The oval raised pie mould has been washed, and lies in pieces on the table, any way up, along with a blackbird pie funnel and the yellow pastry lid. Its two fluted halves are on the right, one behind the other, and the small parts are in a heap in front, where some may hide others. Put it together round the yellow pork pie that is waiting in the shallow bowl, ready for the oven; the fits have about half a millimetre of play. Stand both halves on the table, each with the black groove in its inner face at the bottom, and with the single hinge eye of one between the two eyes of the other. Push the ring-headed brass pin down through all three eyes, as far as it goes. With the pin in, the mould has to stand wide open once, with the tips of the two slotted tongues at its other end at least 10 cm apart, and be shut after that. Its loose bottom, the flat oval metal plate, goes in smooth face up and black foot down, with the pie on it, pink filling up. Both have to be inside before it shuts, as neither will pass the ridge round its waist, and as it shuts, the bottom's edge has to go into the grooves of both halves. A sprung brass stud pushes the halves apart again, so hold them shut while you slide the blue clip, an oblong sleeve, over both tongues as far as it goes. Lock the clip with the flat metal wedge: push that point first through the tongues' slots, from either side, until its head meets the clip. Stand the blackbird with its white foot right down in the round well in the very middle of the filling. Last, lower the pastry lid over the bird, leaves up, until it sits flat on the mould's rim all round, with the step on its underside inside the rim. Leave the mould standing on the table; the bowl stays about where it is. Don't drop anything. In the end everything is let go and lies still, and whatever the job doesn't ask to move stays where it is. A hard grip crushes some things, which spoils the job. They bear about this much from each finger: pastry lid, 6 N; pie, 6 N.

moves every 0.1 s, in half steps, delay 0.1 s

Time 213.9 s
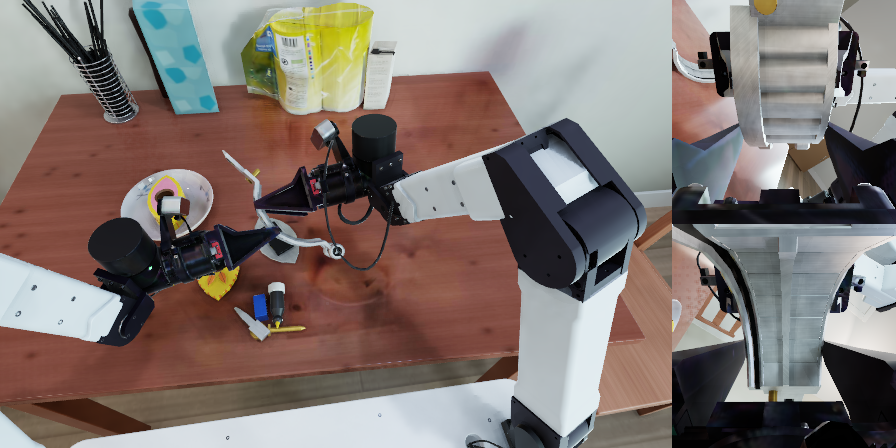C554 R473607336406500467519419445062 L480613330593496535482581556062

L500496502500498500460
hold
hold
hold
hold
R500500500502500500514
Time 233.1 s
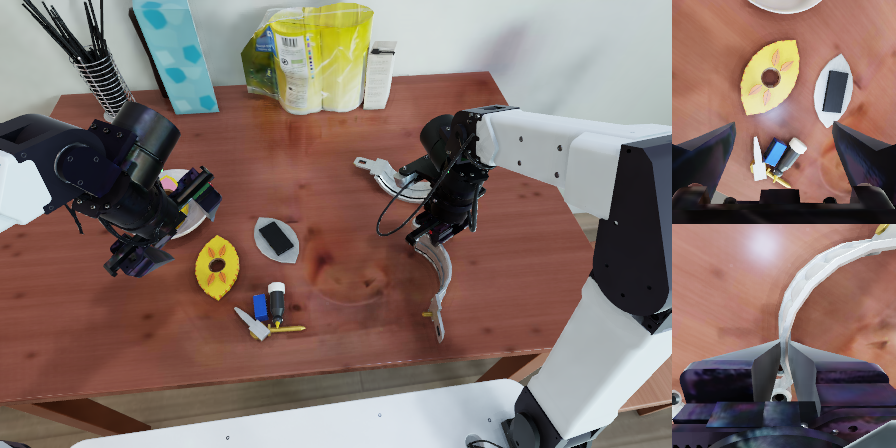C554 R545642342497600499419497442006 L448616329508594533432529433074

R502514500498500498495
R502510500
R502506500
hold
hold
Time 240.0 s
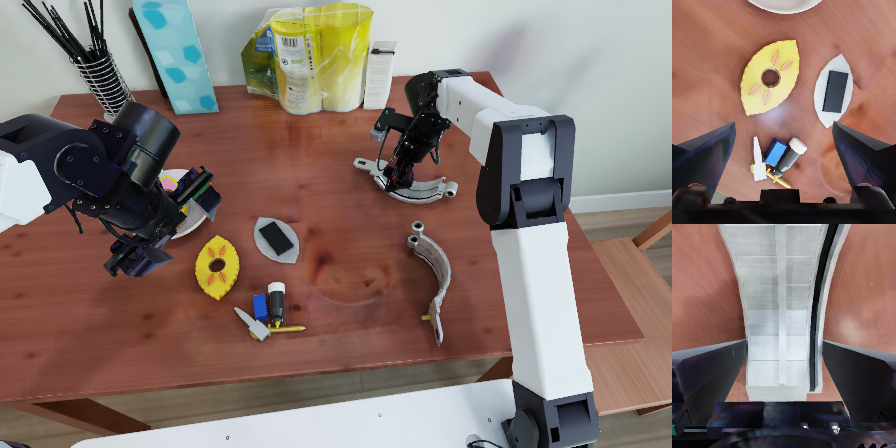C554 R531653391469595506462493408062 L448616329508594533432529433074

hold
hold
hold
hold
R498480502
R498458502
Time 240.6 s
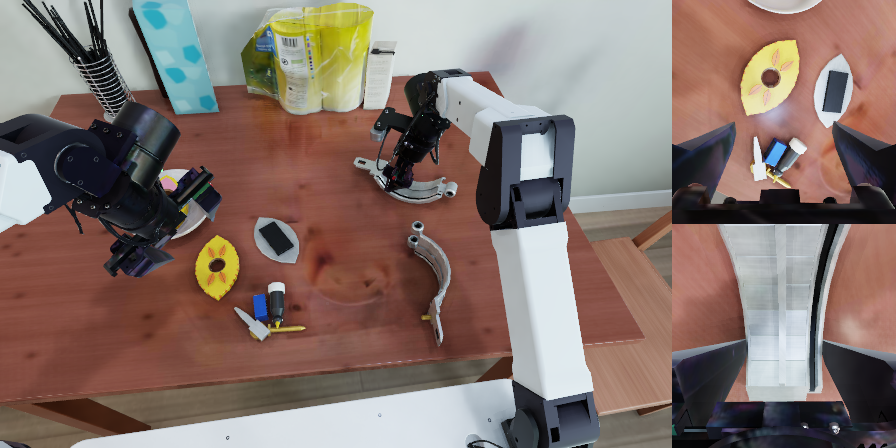C554 R531653391469595506461493408062 L448616329508594533432529433074

R491434491504496502490
R486422478508492503490
R486436480508492503490
R473454471514486504490
R461470455520482504490
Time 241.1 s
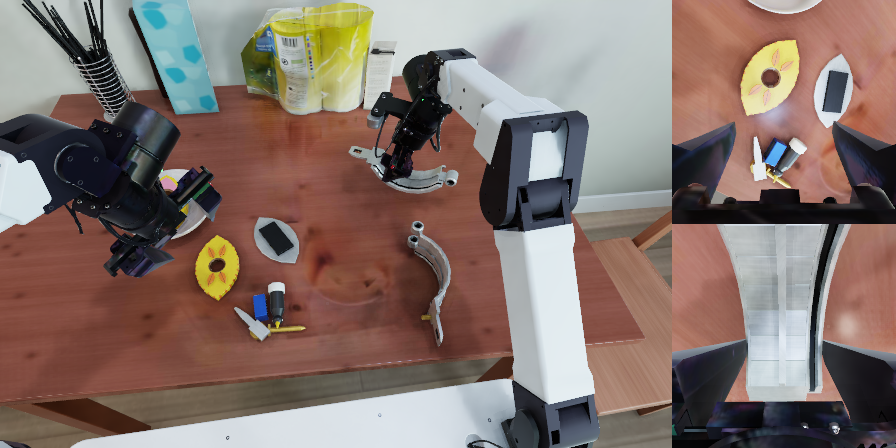C554 R528642387468594507466496406062 L448616329508594533432529433074

R455468455524480505490
R448462464529478507490 L506494503495494493460
R452464462529478507490 L514488504487488487460
R454466461525478507490 L518488502482488482460
R452464460527478507490 L518492500480486482479
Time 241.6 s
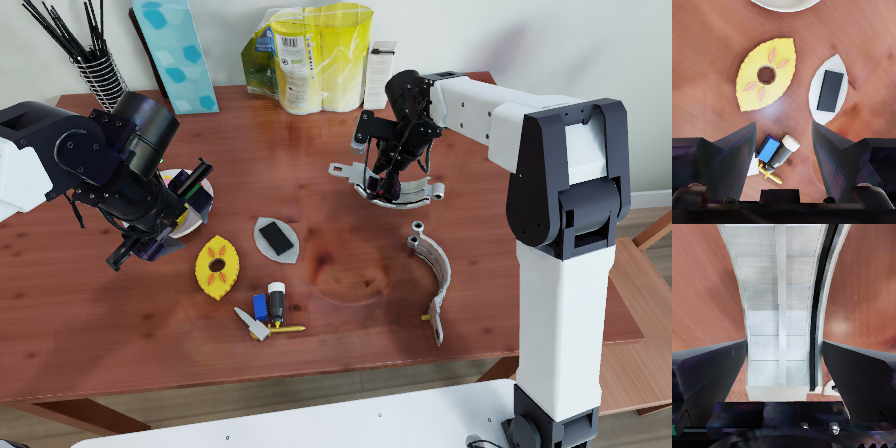C554 R517639373463592515482509402062 L449614331512595529438530427030

R450464458527478507490 L518494500478486481491
R452464460528478505490 L520496500480486482500
R452462460528478505490 L520498498480486482500
R454464459530480505490 L520498498478486481500
R456464461528480505490 L518498500478486483500
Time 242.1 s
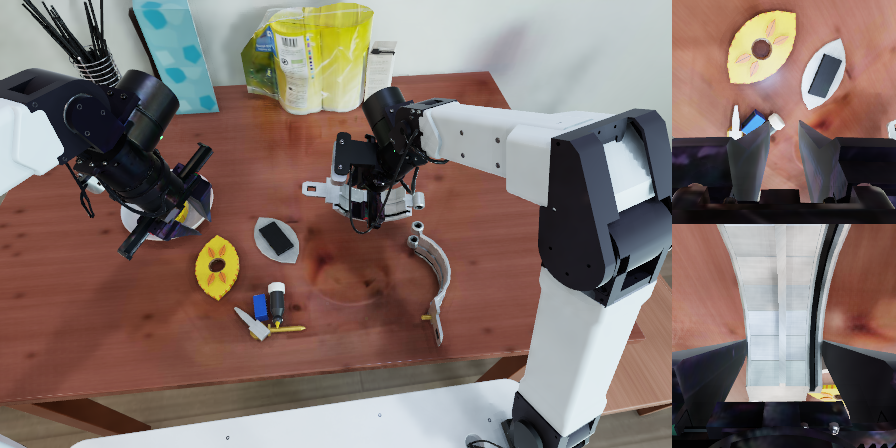C554 R505635360456587522499524403062 L453613332523596517451526417021

R452464462527480507490 L518500500478484483500
R452464460529480507490 L518500498478484483500
R454464461529480507490 L518500498478484483500
R452462462529480507490 L518498500478484483500
R452460462529480507490 L518498500478484483500
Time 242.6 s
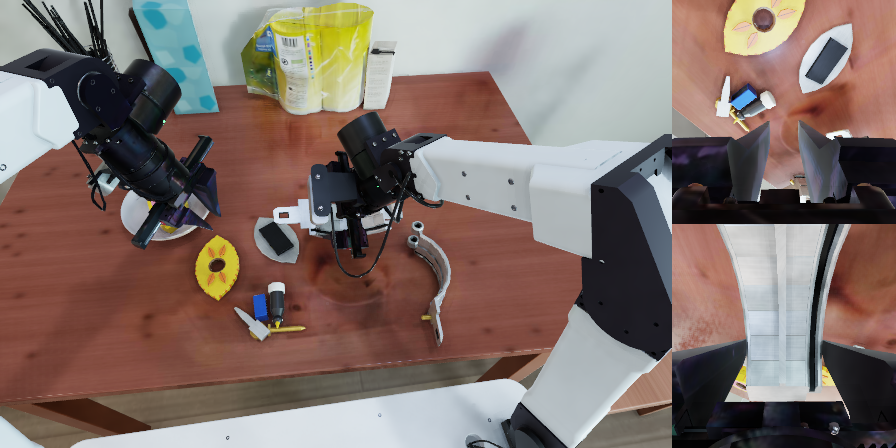C554 R494632348449582527514539409062 L457613333533594506464518408021

R452460462529482507490 L518500498477486485500
R452460460529482507490 L518500498477486485500
R452460460529482507490 L518500498475484485500
R452460460529482509490 L518500500475484485500
R452460460529482509490 L518502498475484485500
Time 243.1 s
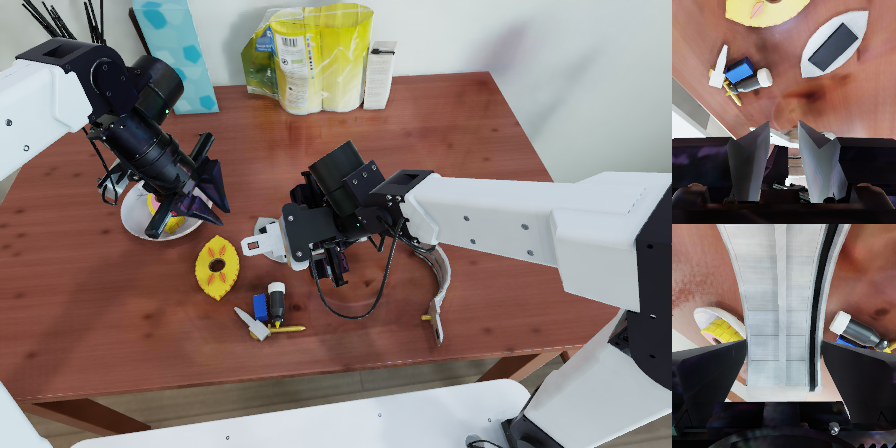C554 R483628335441575529528553420062 L461612335543590496477507403021

R450458460529480509490 L518502498475484485500
R450456460529482509490 L518500500475484487500
R470464483521490508490 L520500500470482485500
R487470505513498508490 L524502501466478482500
R498474514509502505490 L524504501464476480500
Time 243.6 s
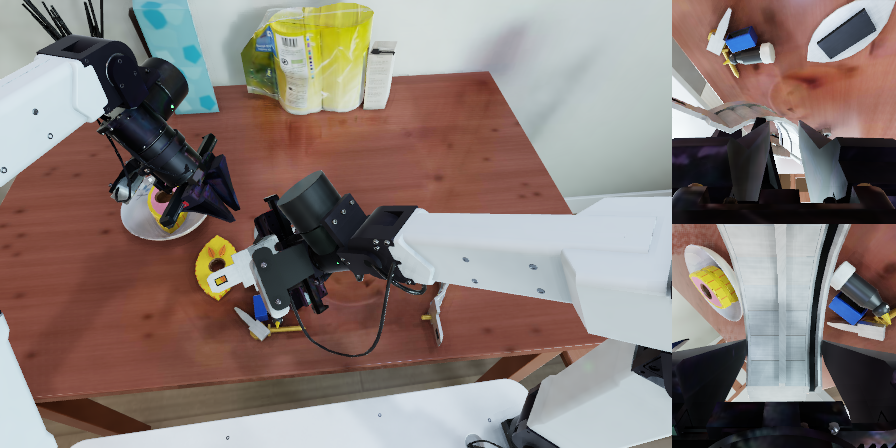C554 R474625325435570530536563431062 L465613336553584487490490401021

R500476514509504505490 L526502501462476480500
R499476512507502507490 L526500503462476482500
R497476512507502507490 L526502501460478481500
R497480510506502505490 L526502501460478481500
R497488506 L526502503460478481500
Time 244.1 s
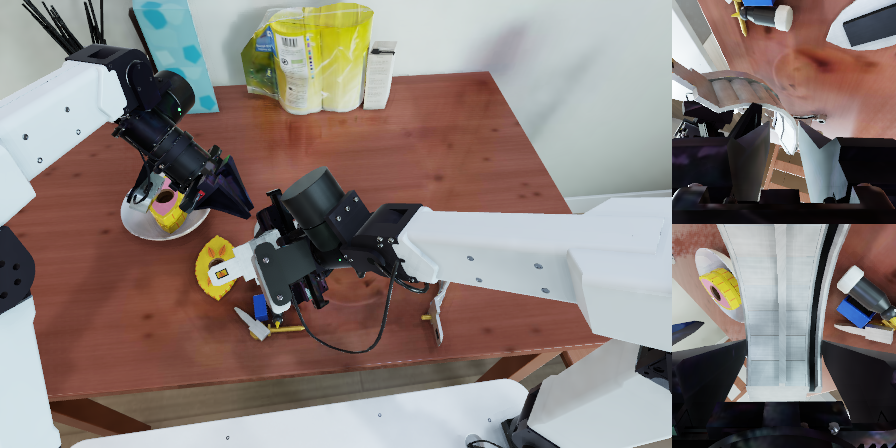C554 R475623327435568532534565432062 L470614338567571477505465406021

R500492504 L526502503460476483500
L526504503460476483500
L524504505460478483500
L522506504464480484500
L518504502471486487500
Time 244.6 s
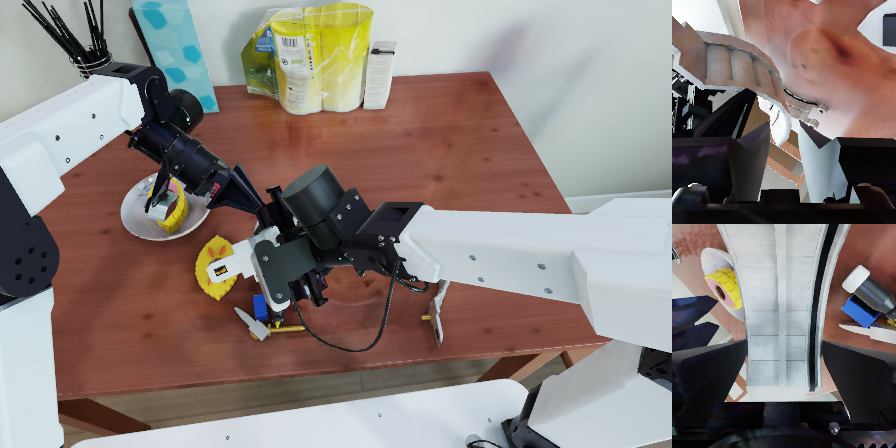C554 R475622327434568533534566433062 L475616340578556473514441420021

L516504502475488489500
L514506502475490489500
L514508502475488489500
L514508502477488489500
L510504501483492492500
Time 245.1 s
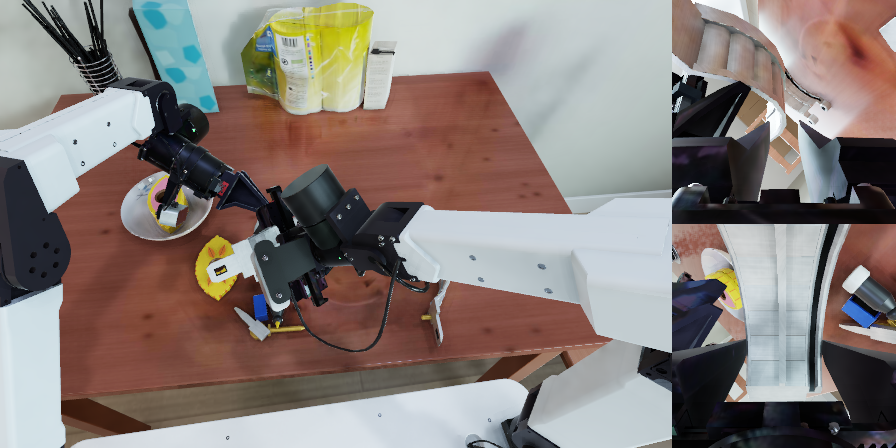C554 R475622327434568533534566433062 L477617341584547472516430430021

L506502501489496495500
L504500498490498497500
L504498496492498497500
L503498494492498497500
L503498494492498497500
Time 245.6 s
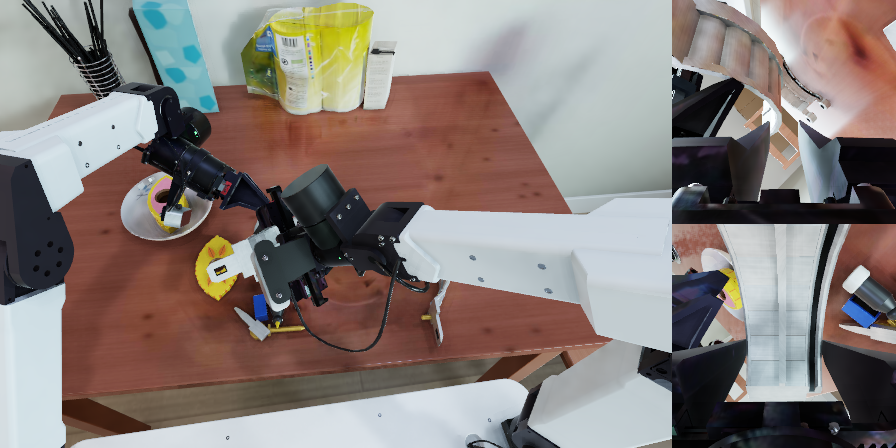C554 R475622327434568533534566433062 L478618341585545472516428433021

L502496496494498497500
L502498498
hold
hold
hold
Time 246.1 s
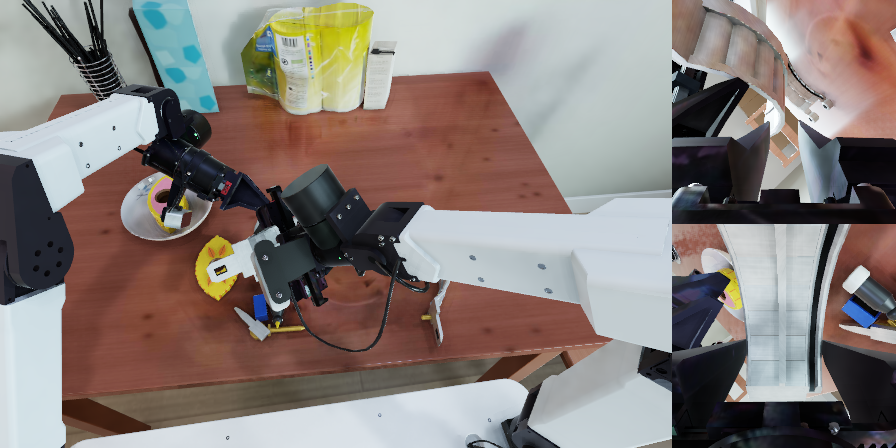C554 R475622327434568533534566433062 L478618341585543471516426435021

L513504493
L521506490
L523504493504500500500
L521500496506500501500
L514502500
L514504500
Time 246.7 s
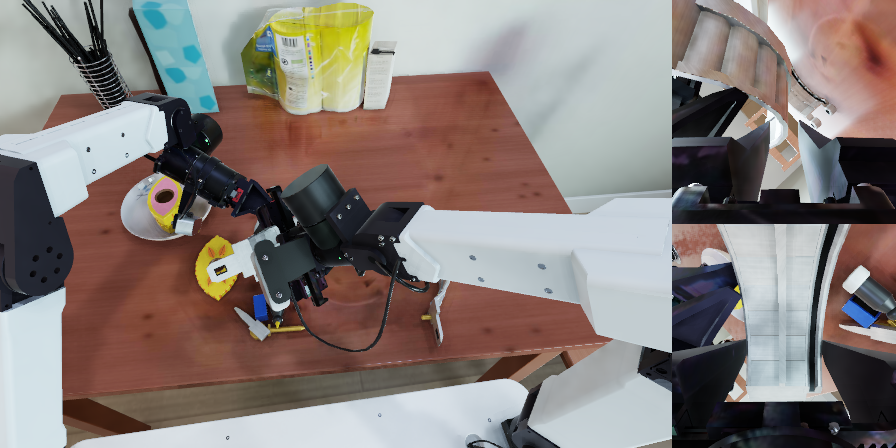C554 R475622327434568533534566433062 L483620339585544471516426435021

L514502498
L510500499
L508500499
L508500499
L508498501504500498480
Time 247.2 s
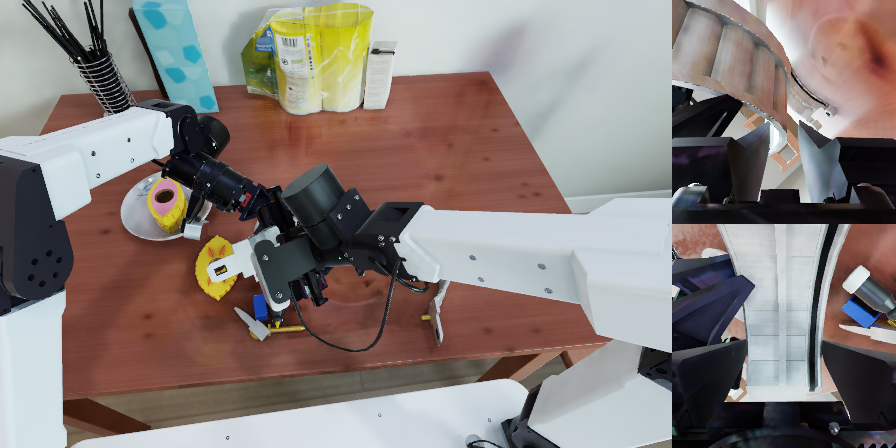C554 R475622327434568533534566433062 L485621338585544471516426435021

L504496502504500498480
L502496502504500498492
L498498502504500500494
L498498502504500500494
L498498502504500500494
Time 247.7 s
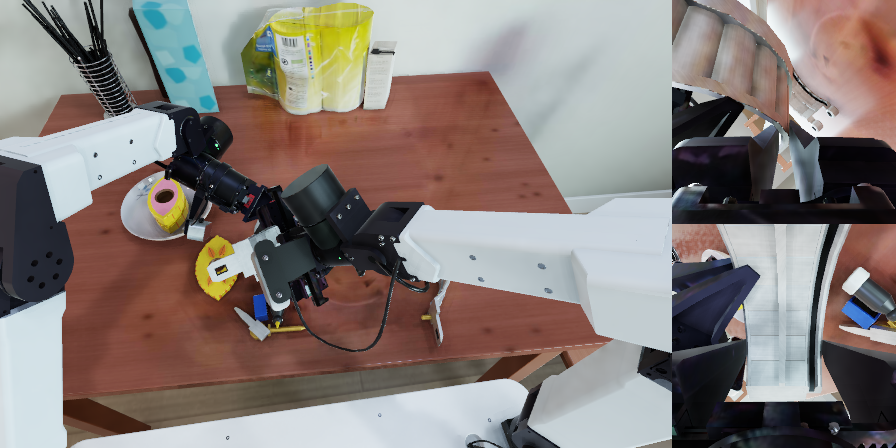C554 R475622328435568534534566433062 L486621338585544471516426435007

hold
hold
hold
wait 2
R500500498500498500514
R500500498500500500513
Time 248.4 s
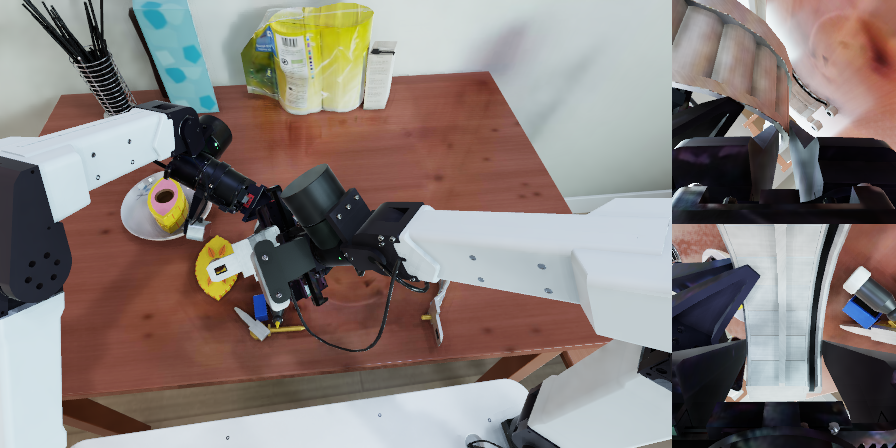C554 R475622328435568534534566433062 L485621338585544472517426435007

R500500498500500500512
R504512496 L504494498
R504516496 L504492496
R506514497 L504492496
R506512499 L504494496
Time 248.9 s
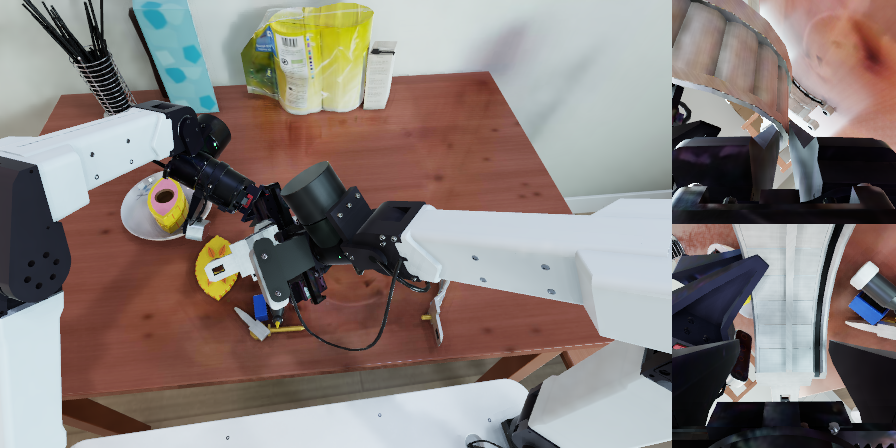C554 R474621327433567534533567434074 L485621338585545472517428433006

R525490491 L504496498
R546470481498500498500
R548464481
R555478490 L513502508508500503495
R568492500 L525504515517502508495
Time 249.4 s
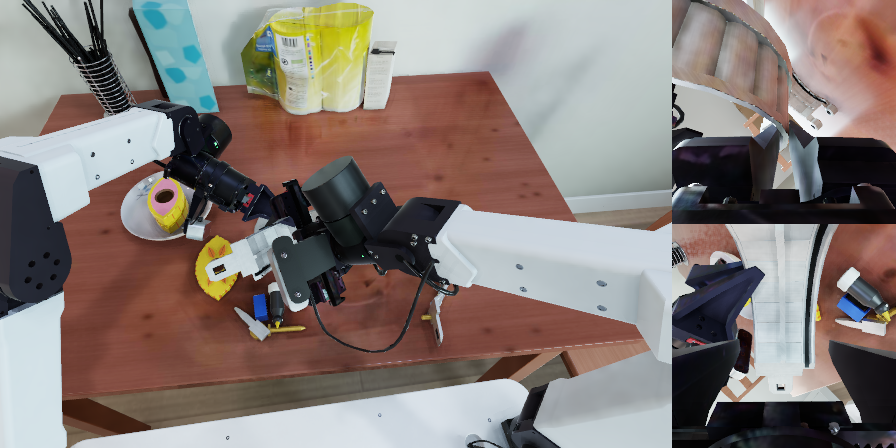C554 R483616324434568534533566433074 L486621339585544472517427434006

R576492504 L530508523527504511495
R552492502 L522506519521502510495
R550494502 L520508520521502510495
R562494505 L521508525525502513495
R576494508 L529510527529504513495
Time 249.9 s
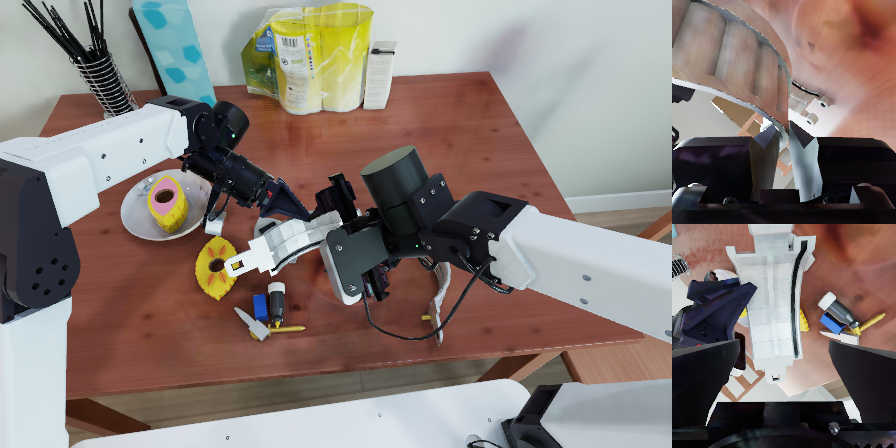C554 R499615327435568534533566432074 L492621342581554478518440422006

R552496504 L520514520521502510495
R550496502 L520514520521500510495
R562494503500496498500 L521514527525500511495
R574494504 L529512531529502513495
R550496500 L521510527523502511495
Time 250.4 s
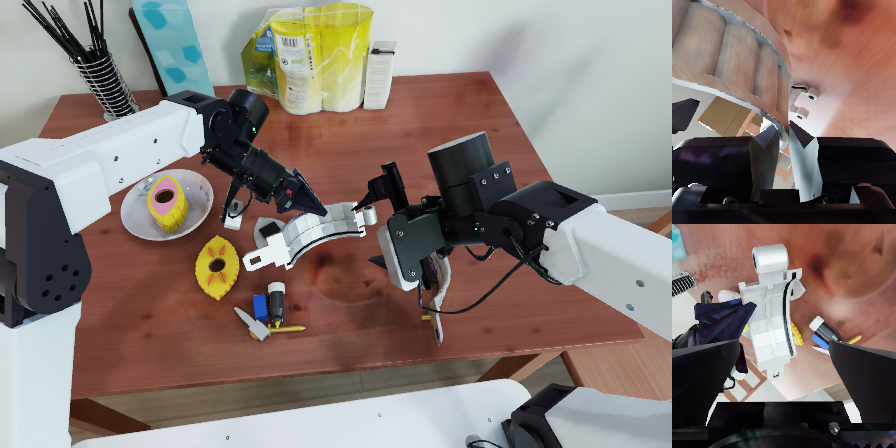C554 R515613330436568535532565432074 L499622346577562485520454413006

R550496500500494500500 L521514525523502511495
R560494503500494502500 L523514529525500511495
R572490506 L528512533531502514495
R548492499500492502500 L521510529525502511495
R548492499500492500500 L521510529525502511495
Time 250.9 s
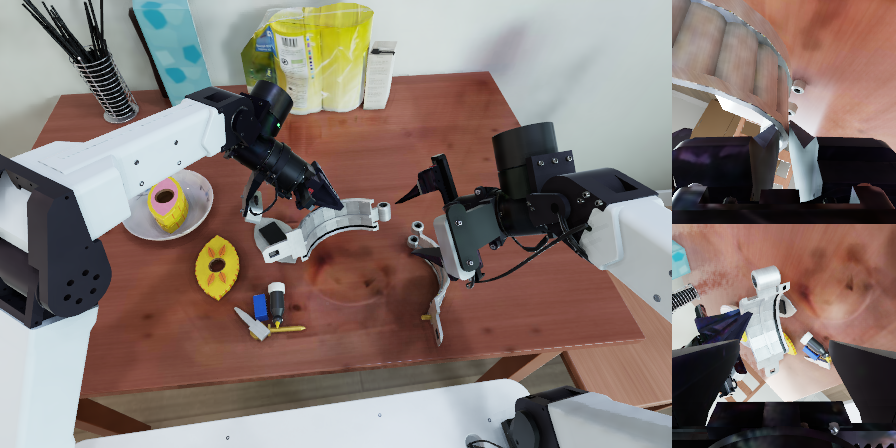C554 R529612332436569534533565432074 L505623349572569492520469407006

R558494502 L522512533527502511495
R570492504 L528512535533502512495
R549494497 L521510530527500509495
R547492497502494502500 L521512530527500511495
R558492502 L522514537529500511495
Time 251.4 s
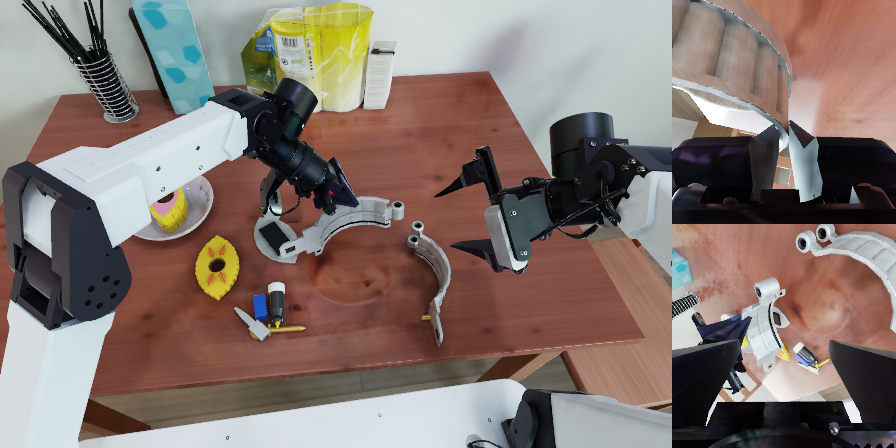C554 R543611334436569534534565432074 L510625352568574501519483403006

R570492504 L526518537531502512495
R546494499500494502500 L519514530525502509495
R515496494500494504500 L509530525519500506495
R497496492 L503542527516498504495
R495496493 L501544524514498504495
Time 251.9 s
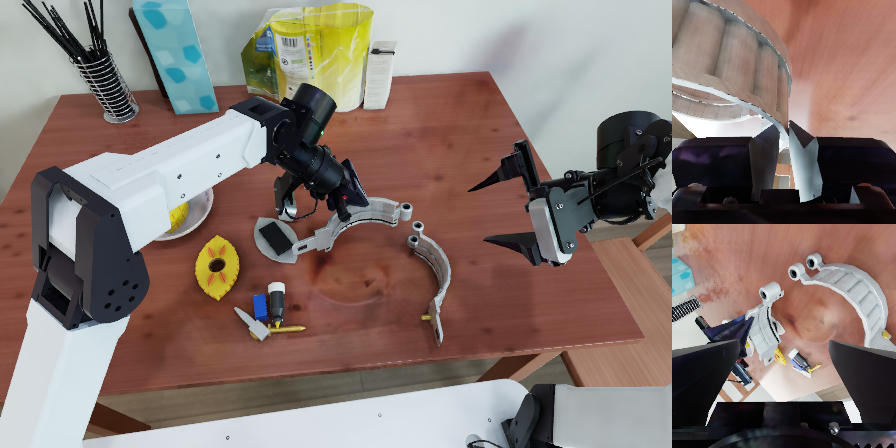C554 R553611336436569534535565433074 L514631355564576507518494402006

R497496494 L502534522512498503495
R497496494 L502528520512498501495
R497496494 L500526518512498501495
R496496498 L500524518510498503495
L502518518510498503495
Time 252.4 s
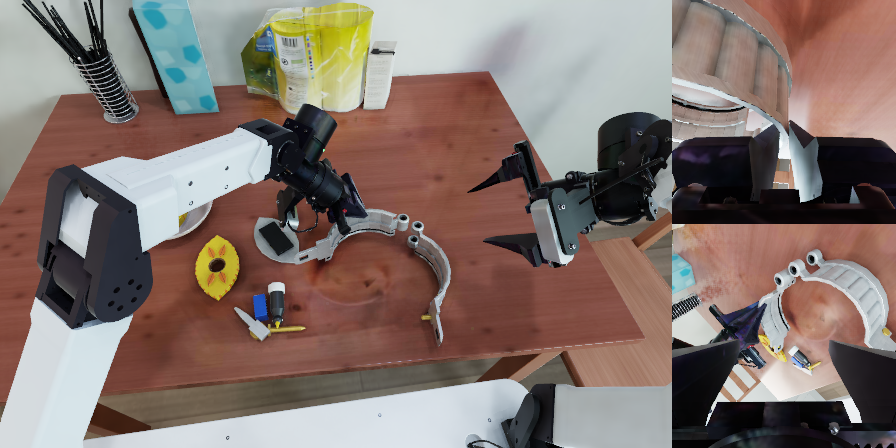C554 R553611335435568533534565432074 L514638355564576508518495402006

L500516518512498501495
L500518518512498501495
L500516520512498501495
L502508520512498501495
L500506518510498503495
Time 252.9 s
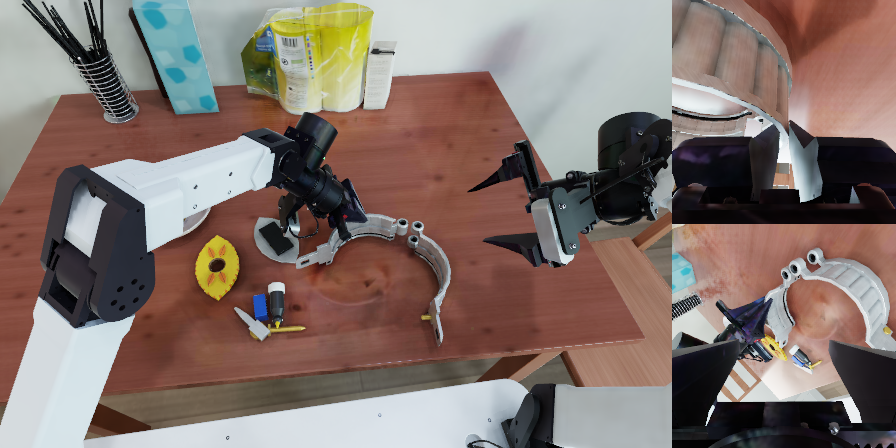C554 R553610335435568533534565433074 L515641355564576508518495402006

L498506518510498503495
L498504518510498503495
L498502516510498503495
L498504516510498503495
L498502514508500503495
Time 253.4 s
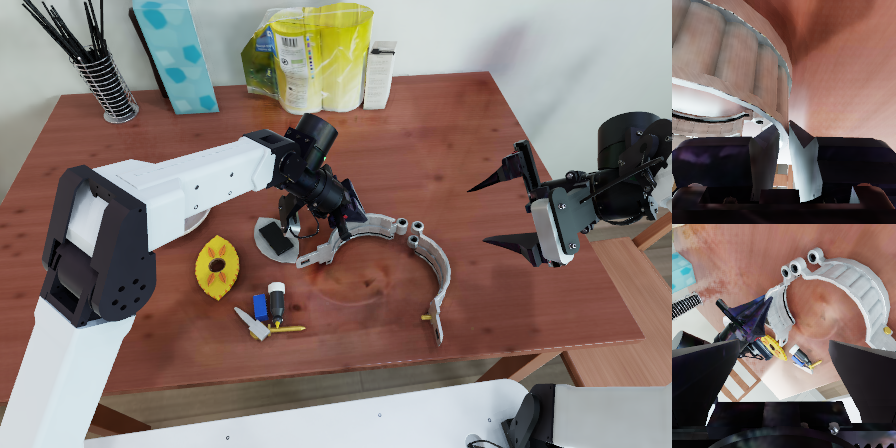C554 R553610335435568533534565433074 L515641357564576510519498402006

L499502508
hold
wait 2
L502506498498498500495
L504512496
L507516495
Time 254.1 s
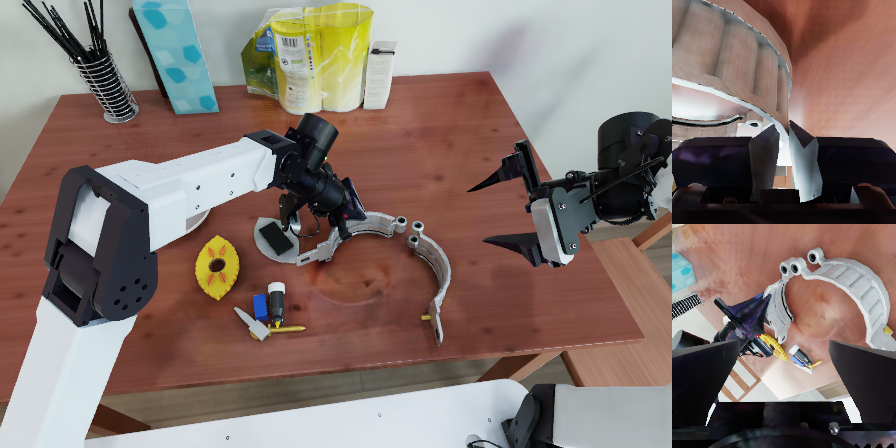C554 R553610335435568533534566433074 L515642357563577511519500402006

L507520493498498502495
L511512491
L513506489
L516506486
L516506486
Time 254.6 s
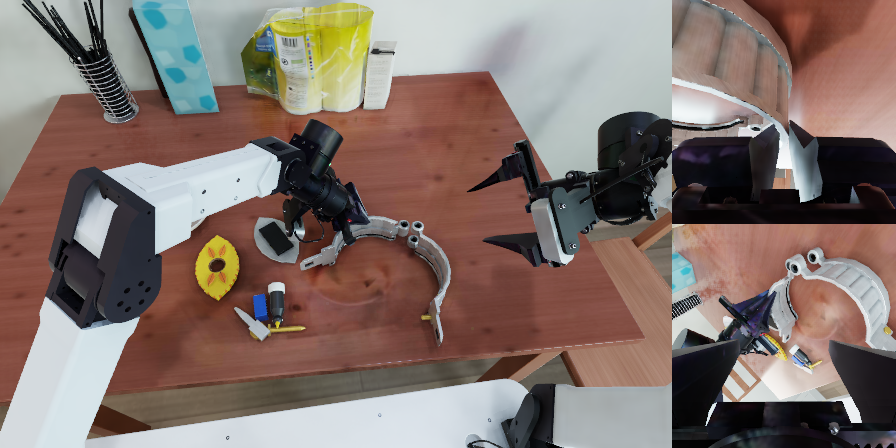C554 R553610335435568533534565433074 L517644356563577512520500402006

L510506487
L508506487
L508506485
L508506487
L508506487
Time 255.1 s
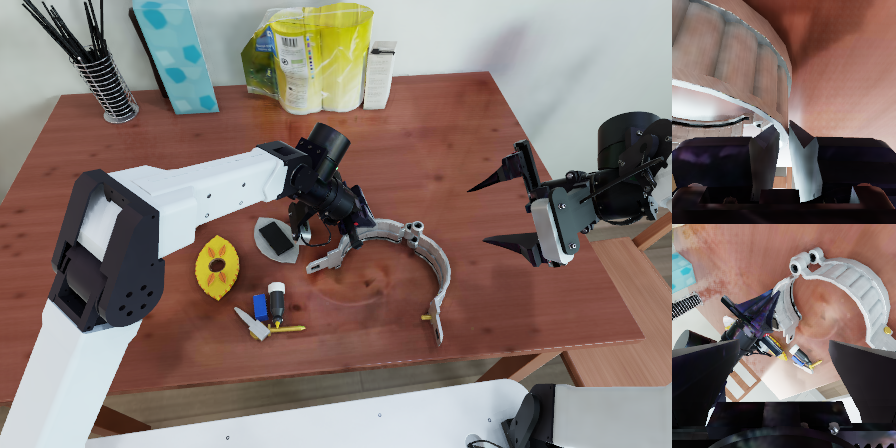C554 R553610335435568533534565433074 L519644355563577513520500402006

L508506487
L505506489
L505506489
L503506490
L501506492
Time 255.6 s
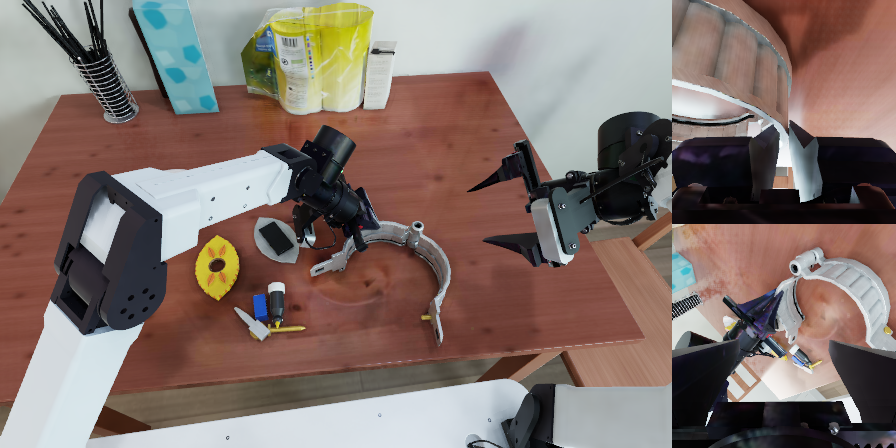C554 R553610335435568533534565433074 L521644353563577512519500402006

L499506494
L499506494
L499506494
L499506494
L499506494
L499506494
L499506494
L498504496
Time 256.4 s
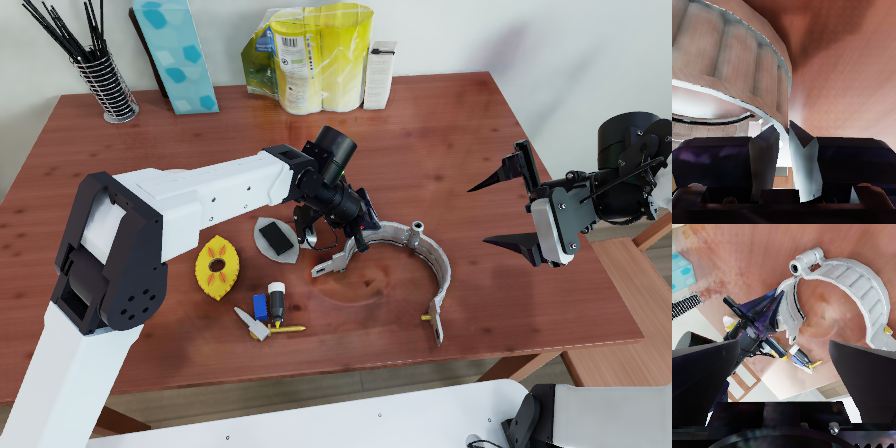C554 R553610335435568533534565433074 L521644353563577513520500402006

L498504496
L498504496
L498504496
L498504496
L498504498
L498504498
L498504498
L498504498
L498504498
hold
L498502498
L498502498
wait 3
L498502500498500502523
L498502500498500502523
L501498506502498498517
L508484517509498493500
L506482519509498495500
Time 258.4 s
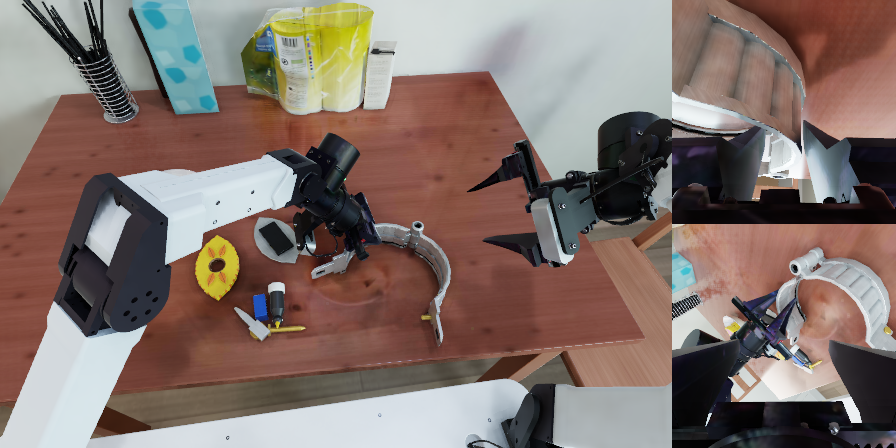C554 R553610335435568533534565433074 L521647350561579509519497402028

L502484514504498496500
L501488508
L482474500
L464454494502502498500
L457450489504514500522
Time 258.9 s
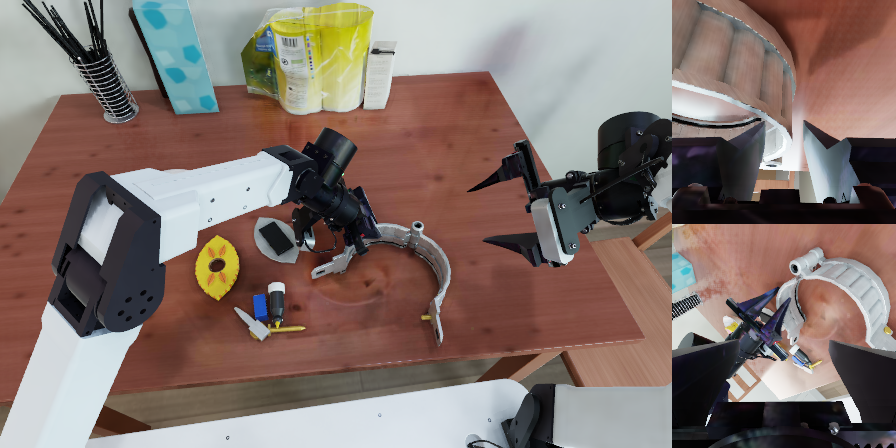C554 R553610335435568533534565433074 L518641351562578512520498402028

L458462481506526505522
L461486471505538509513
L463494470505544511500
L463498470507546511500
L463506470505546511500
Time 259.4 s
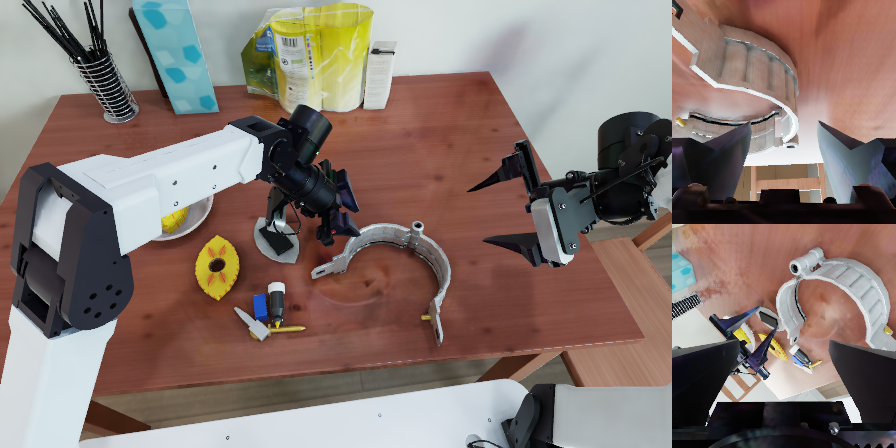C554 R553610335435568533534565433074 L509634348560580501495505400050

L461512469505548513500
L461512469505548513500
L461512469505546511500
L461514467505546511500
L459514471505546511500
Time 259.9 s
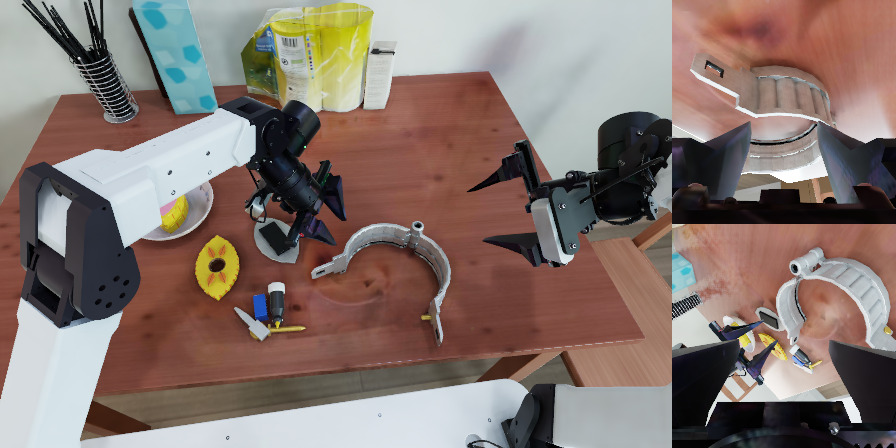C554 R553610335435568533534565433074 L500635343551585486461508408050

L459514471505546513500
L457518473507546513500
L457518471507546513500
L457518473507546513500
L457518475505546513500
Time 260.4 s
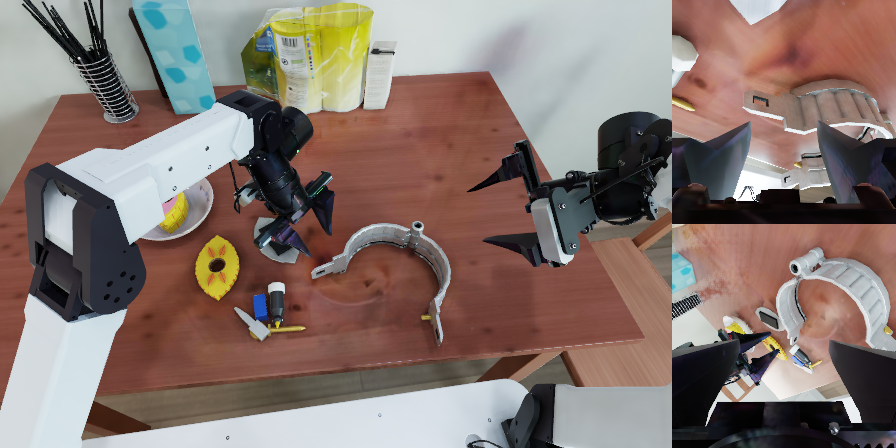C554 R553610335435568533534565433074 L492637338537590476432509427050

L457520475505546513500
L457520475505546513500
L457520475505546513500
L459518475507548511500
L460516475507546511500
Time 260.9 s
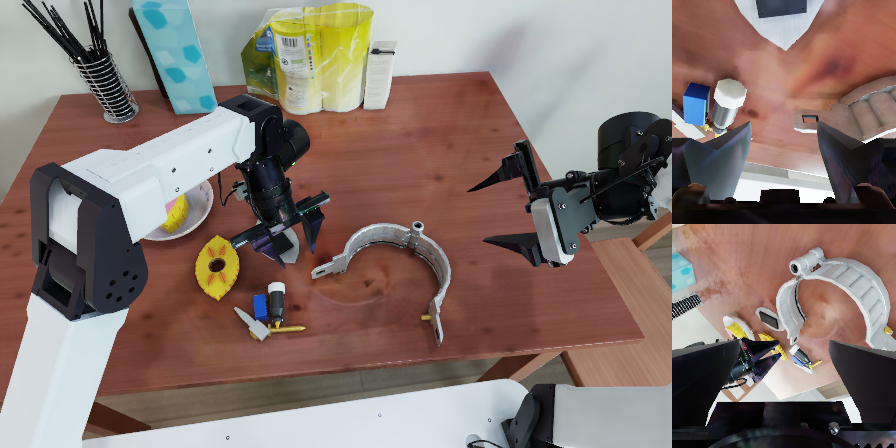C554 R553610335435568533534565433074 L483641333520593470411504455050

L466512480507540509500
L474510485505532507500
L481510490504524504500
L485510492504520504500
L487508492504518504500
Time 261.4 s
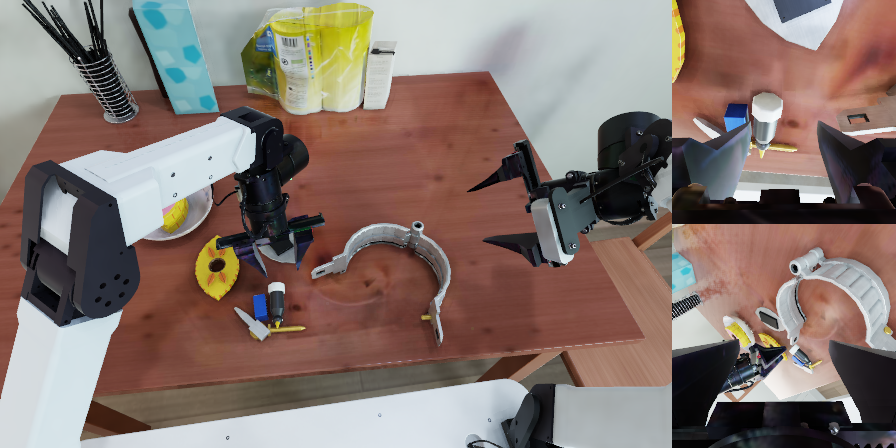C554 R553610335435568533534565433074 L477644330508595470403501476050

L487508492504516504500
L489508493502516502500
L489508495502516502500
L492504495502512502500
L496500498502506502500
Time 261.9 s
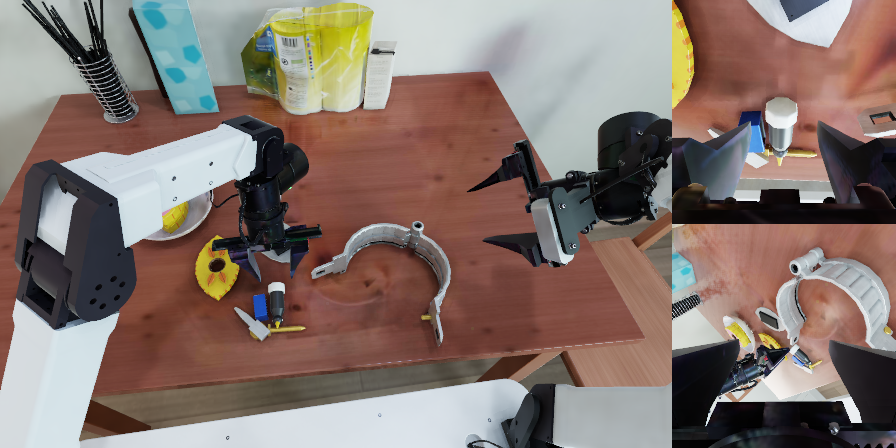C554 R553610335435568533534565433074 L474646329503596471401499486050

hold
hold
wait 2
L499512494500504500500
L499522492
L500524496500504498500
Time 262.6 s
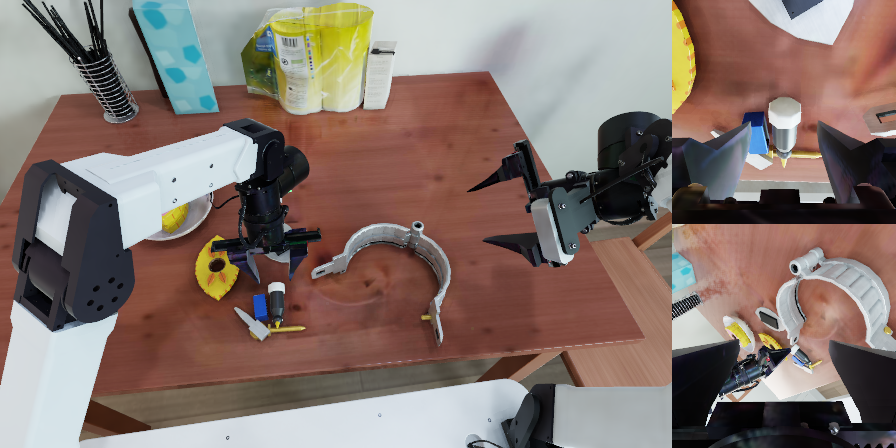C554 R553610335435568533534565433074 L474648327502596471401499488050

L502520498
L502518498
L502516496
L502514496
L502510496
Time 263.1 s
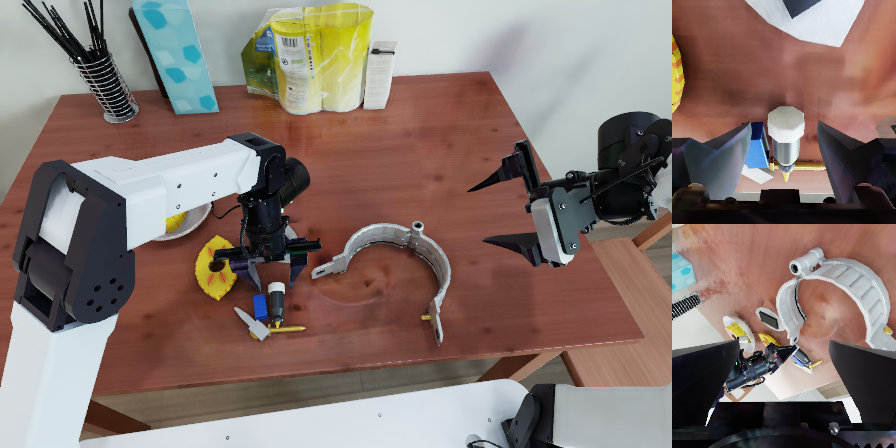C554 R553610335435568533534565433074 L474652327502596471401499490050

L502508498
L502510498
L502508498500500498460
L504504498500498498460
L504500498500498498463
